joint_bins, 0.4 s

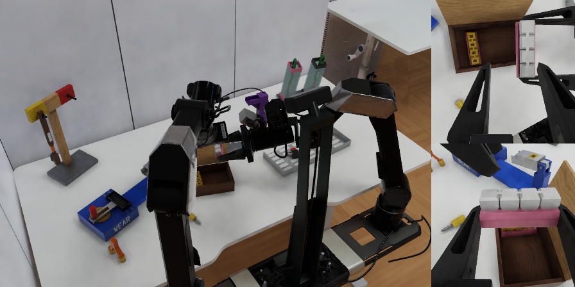R joints 51 109 -49 -47 16 -5, 278 75 147, 39 89 -22, 92 -40 -1, 64. L joints -40 90 -86 47 1 -19, 269 114 191, 45 -37 -81, -40 -90 19, 44. Camera -504 504 922, 68 -36 -65, -48 -88 -1

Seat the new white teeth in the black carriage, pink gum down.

131 135 118 131 125 142 138 128 128 128 128 128 128 120
